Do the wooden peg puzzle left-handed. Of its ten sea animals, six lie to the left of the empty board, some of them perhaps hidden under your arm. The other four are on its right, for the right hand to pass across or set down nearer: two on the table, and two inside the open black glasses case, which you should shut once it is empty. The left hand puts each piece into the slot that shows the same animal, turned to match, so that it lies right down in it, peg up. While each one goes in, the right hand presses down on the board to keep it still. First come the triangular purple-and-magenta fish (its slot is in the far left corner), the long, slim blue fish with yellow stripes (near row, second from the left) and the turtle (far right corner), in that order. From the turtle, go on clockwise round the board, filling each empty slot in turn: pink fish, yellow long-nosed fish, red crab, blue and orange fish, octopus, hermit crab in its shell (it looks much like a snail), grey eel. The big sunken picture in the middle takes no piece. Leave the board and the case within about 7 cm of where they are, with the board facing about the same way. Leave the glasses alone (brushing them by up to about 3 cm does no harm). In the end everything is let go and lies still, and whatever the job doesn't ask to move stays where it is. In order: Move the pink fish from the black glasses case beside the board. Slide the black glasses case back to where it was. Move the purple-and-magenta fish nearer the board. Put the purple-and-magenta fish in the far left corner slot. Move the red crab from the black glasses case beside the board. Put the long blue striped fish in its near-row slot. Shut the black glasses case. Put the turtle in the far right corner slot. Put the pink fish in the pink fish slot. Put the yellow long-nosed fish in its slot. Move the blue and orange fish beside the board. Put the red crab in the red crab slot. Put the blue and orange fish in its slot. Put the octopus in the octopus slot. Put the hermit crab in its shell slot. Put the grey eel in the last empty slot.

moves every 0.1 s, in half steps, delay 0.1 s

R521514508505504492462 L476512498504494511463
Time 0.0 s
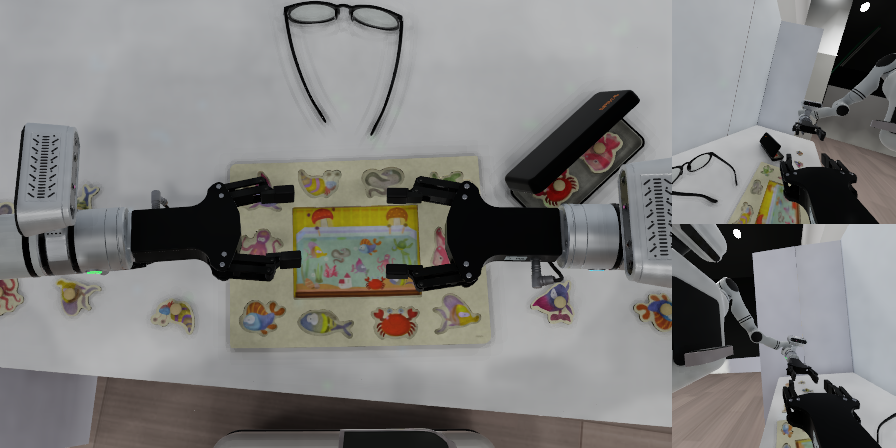C577 R505655286400502503503508600063e577627239 L485661289599513509512474404062e421625237

R544526518511510487462 L452524494509490523463
R573544529509518476475 L427538487505484536476
R589556536504524467493 L415546486503480545494
R602564539497532460500 L407548485502478550500
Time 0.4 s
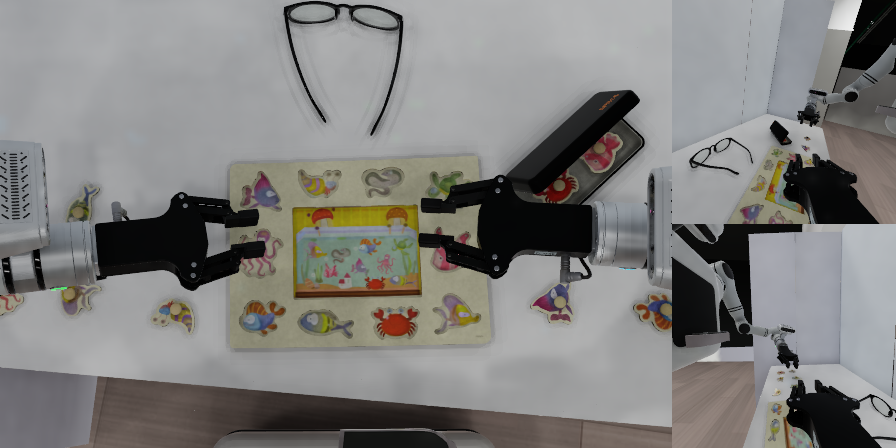C577 R515661291402514512512501599026e580627235 L473666288593532518524482405027e419628228

R608566540492534458500 L409548484497476553500
R611568538486536457500 L413544487493478555500e483496433
R610568539485536455500 L415544486491480555500e477490446
R609568538483536456500 L408542487490482553500
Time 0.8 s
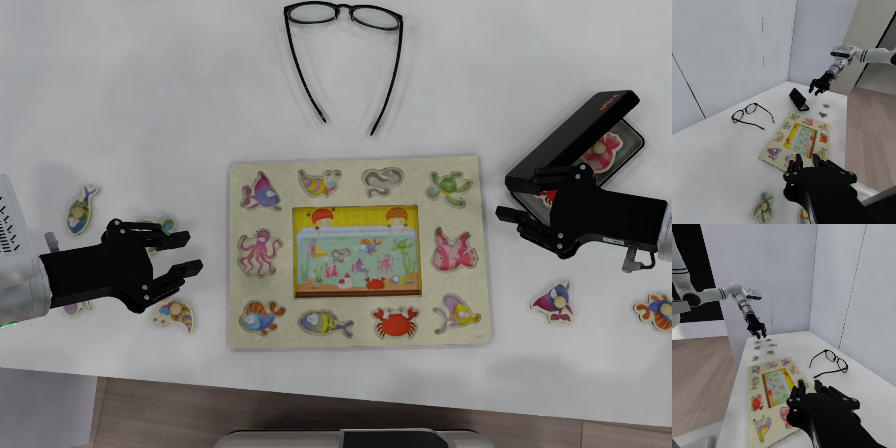C577 R540676300420548535540501592026e587627225 L453677285566568530547493412027e417629213

R609566538480536458500 L408542487485484553500
R610564539479532461500 L408542487479482550500
R610562539477532462500 L407540485474480546500
R597554538480526470500 L409538489475480540500
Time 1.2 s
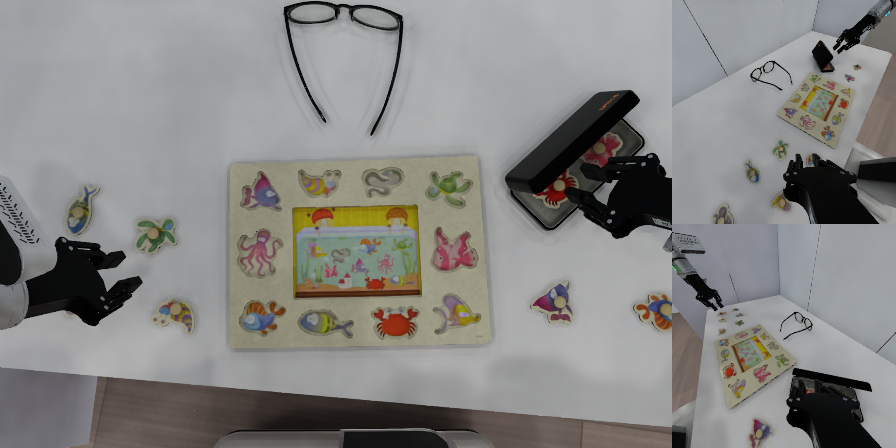C577 R563690308447574541563501577026e590625224 L434686282533591524561498421027e414627213

R583546534484520477500 L415536490477482535500
R562534526488514484500 L434528491479486524500e480488533
R543522521491508489500 L452518494486492515500e482490525
R522510510495504496500 L473508498493496509500
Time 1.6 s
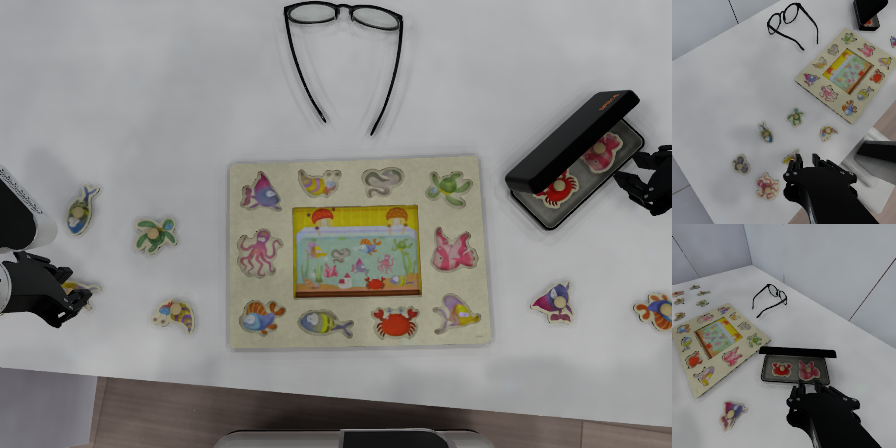C577 R576699313462584538571501570026e592623230 L420692280514598513569500428027e411626218

R506500506 L493502500
hold
hold
hold
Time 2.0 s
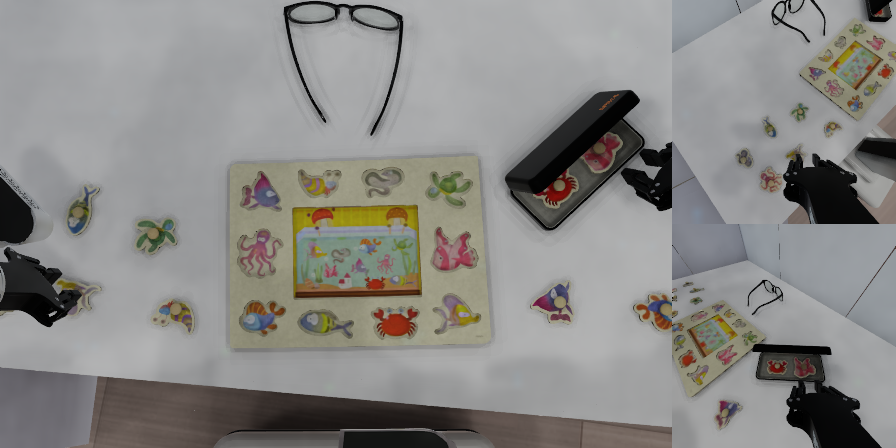C577 R577699314462584538572500570026e591622234 L419692280512598512570500428027e411626220

R483508519498500497500 L524500505502504499500
R464518538495500496500 L547500509502508496500
R456520543498498497500 L582498516505514492500
R465522535498500497500 L600498520508518493500
R476522522 L617496524508522490500
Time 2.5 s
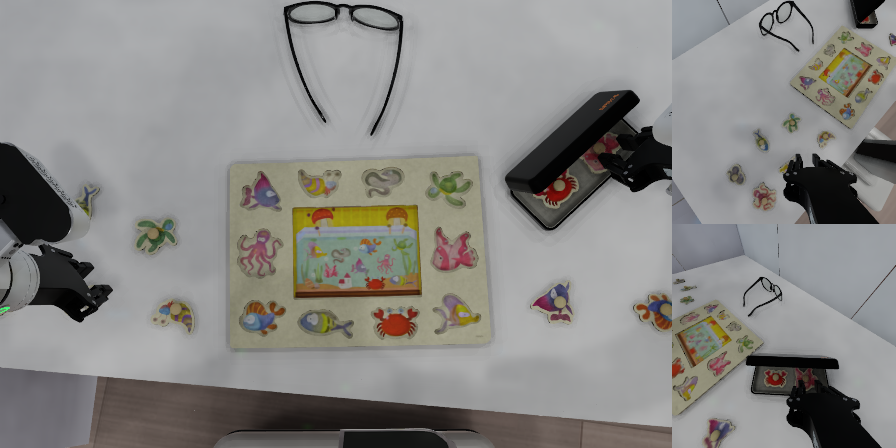C577 R571703321465586536572500569026e588621239 L433693282517598514563500422027e415627222

R483518515 L619496527509522488500
R492512507 L620496526511524487500e516502523
R497502502 L619496524508526486500e509498527
R497500499500498500474 L615496525506524487500
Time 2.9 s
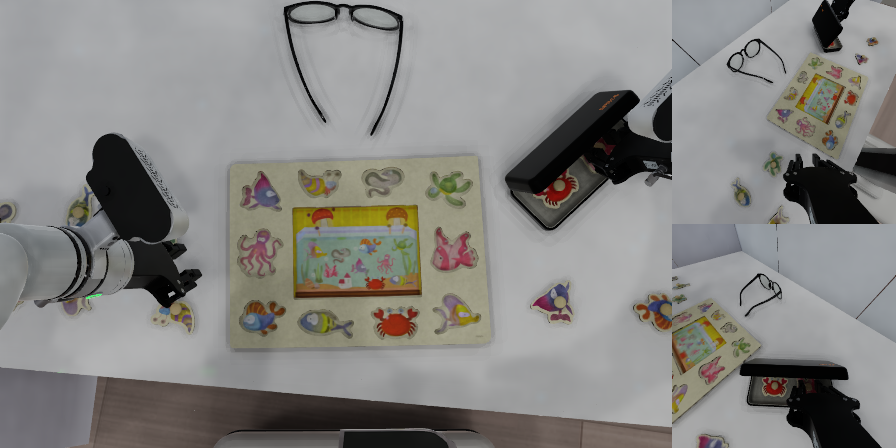C577 R569705323465586536572500569026e586621243 L457692287528595515549499413027e421629226

R497500499500500500474 L619496527508522486500
R500500500500500500486 L611496522507520489500
R500502500500500500488 L597496519504516491500e508488544
R500500500500500500488 L574496514503512493500e492484542
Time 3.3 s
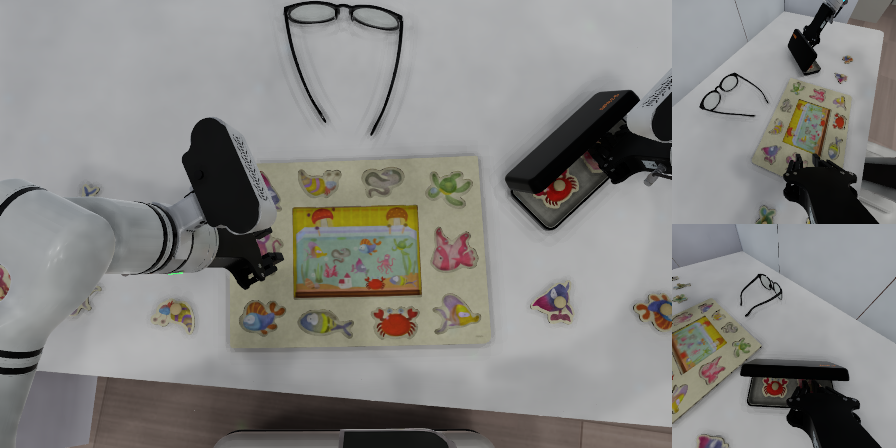C577 R569706323465586536572500570012e585621243 L481692291538591514536499407027e426629233

R500500500500500500488 L544496516504510495500
L520498509
L508498502
hold
